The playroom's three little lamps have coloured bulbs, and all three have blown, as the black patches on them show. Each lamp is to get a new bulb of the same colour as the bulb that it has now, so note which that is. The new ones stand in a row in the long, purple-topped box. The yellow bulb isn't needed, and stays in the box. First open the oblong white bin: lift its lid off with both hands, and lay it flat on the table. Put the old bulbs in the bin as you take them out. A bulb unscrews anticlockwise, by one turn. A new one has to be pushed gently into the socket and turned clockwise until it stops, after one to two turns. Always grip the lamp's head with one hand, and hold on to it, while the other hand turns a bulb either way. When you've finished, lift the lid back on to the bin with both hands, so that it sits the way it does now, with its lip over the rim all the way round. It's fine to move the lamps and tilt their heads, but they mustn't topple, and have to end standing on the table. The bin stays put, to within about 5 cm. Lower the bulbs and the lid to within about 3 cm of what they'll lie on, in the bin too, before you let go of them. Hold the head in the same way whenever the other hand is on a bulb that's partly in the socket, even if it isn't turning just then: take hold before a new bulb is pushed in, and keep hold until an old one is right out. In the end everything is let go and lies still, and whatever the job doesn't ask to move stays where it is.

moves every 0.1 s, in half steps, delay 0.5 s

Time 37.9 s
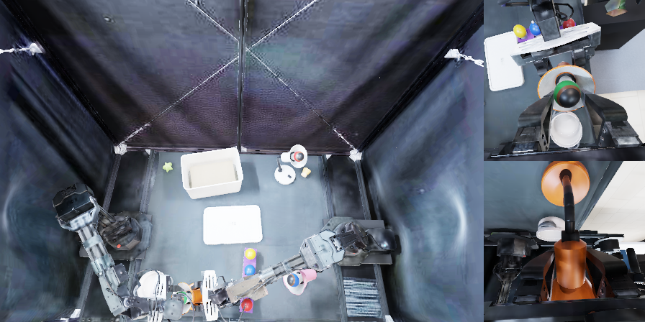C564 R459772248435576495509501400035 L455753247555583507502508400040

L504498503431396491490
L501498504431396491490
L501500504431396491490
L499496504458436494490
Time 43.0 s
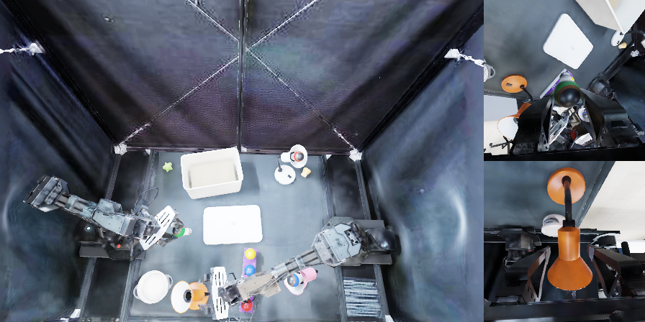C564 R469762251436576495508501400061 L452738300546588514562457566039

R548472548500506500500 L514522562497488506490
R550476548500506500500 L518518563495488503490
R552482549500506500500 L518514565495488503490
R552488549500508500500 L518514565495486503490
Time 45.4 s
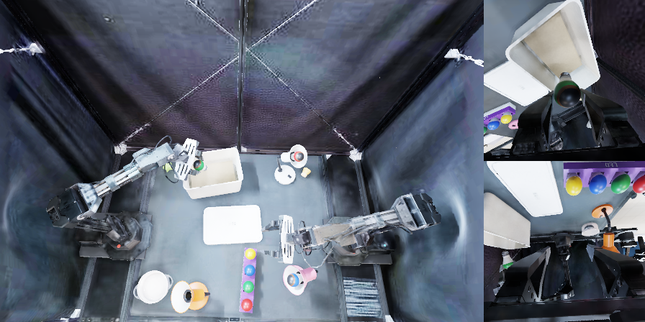C564 R522747293434575506491500400061 L463746365531593522527469591039

R506524509 L503502505
R506522509 L504502503
R508526510501502494500
R510526512501502494500
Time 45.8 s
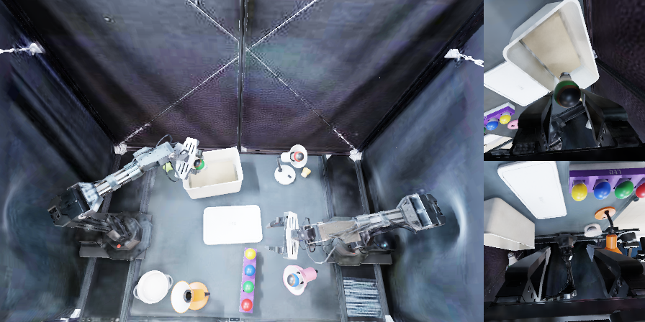C564 R526749297434575507490500401061 L463746366531593522527470591039

R508526510501502494500
R502522509501502494500
R499520504
R497522504501500494500
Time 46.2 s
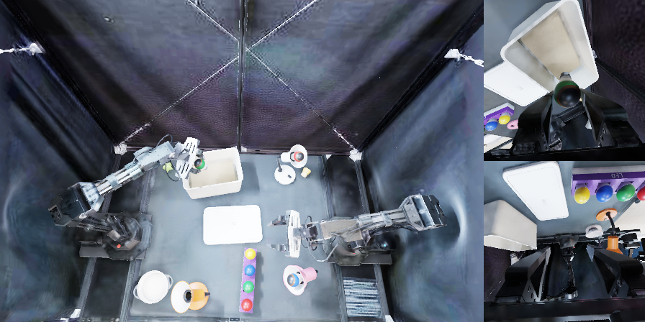C564 R528750298434575507489500401061 L463747366531593522527469591039

R497520504
R497520504501502494500
R500518502
R500510500
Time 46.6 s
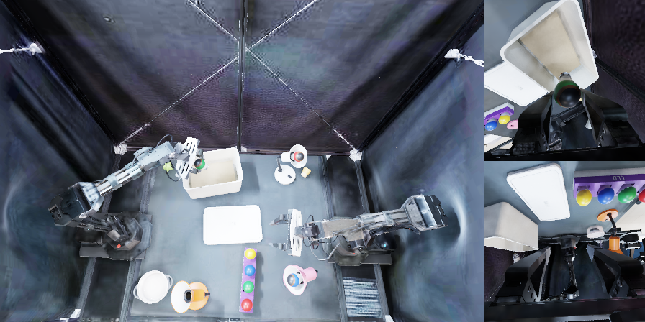C564 R529750300434574508488500401061 L463747366531592522527469591039

R500506500
R500504498
hold
hold
hold
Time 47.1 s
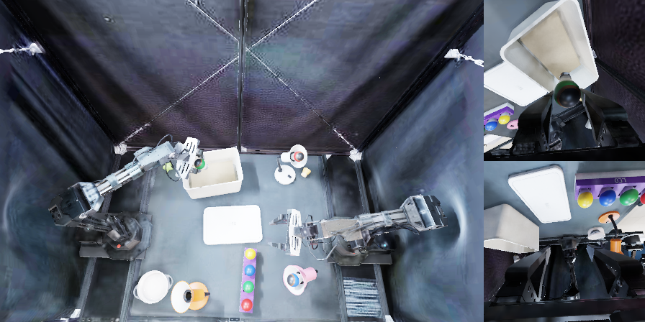C564 R529752300435575508488500401061 L463747366531592522527469591039

hold
L498508502
L498518500
L496540501
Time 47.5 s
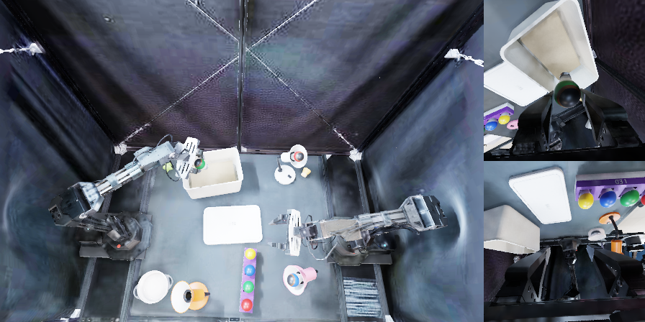C564 R529753300435576509487501401061 L463747366531592522527469591039

L492560498498498502490
L490570500
L488574498
L490574498
L492570498
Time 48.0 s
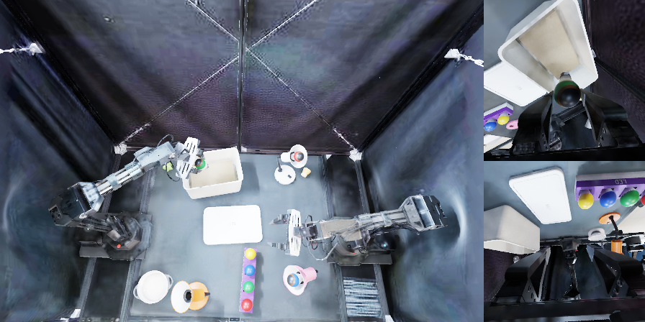C564 R529753300435576509487501401061 L464748367532592523527468591039

L494554497
L493546497
L493542497
L493540497
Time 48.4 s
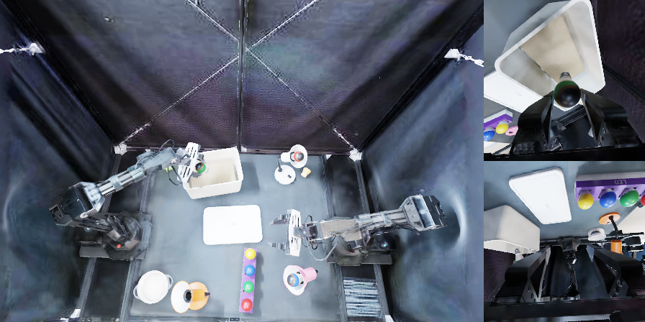C564 R529753300435576509487501401061 L463758367532592523526469591039

L494534497
L493530497
L493522497
L493522497
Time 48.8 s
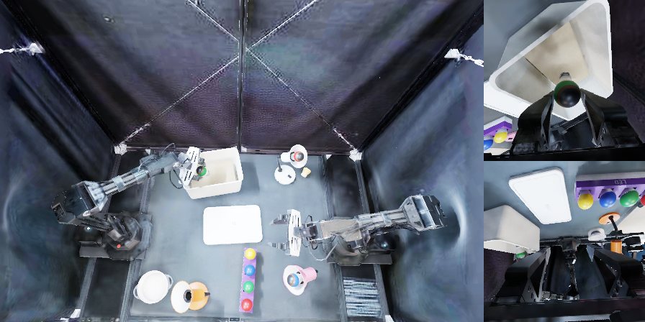C564 R529753300435576509488501401061 L463766367532592523526468591039

L493526497
L493528497
L493524497
L491518496
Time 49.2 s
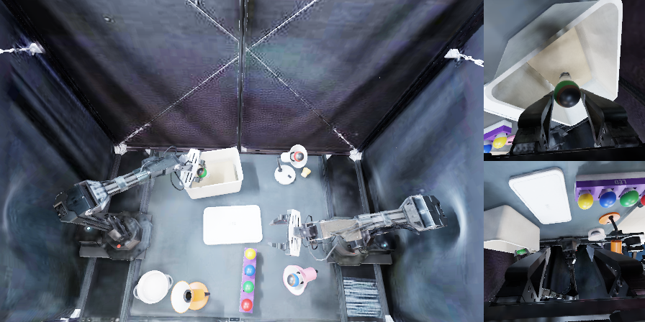C564 R529753300435576509488501401061 L463769367532592523526468591039

L491514496
L493512497
L493510497
L493510497
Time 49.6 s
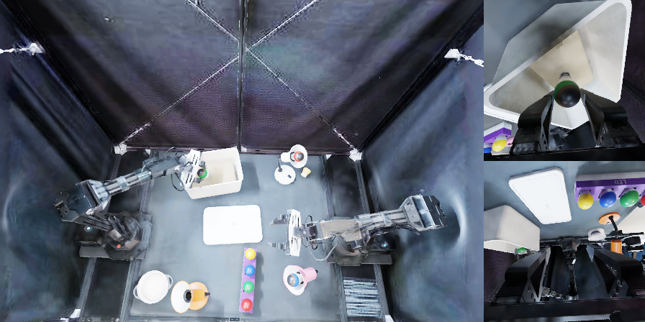C564 R529753300435576509488501401061 L463772367532592523526468591039

L493508497
L496504497
hold
hold
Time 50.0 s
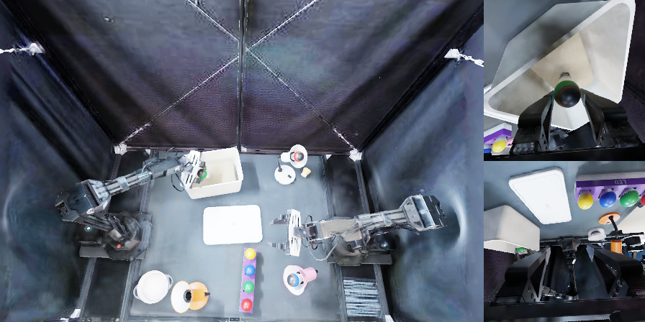C564 R529753300435576509488501401061 L463773367532592523526469591039

hold
hold
hold
hold
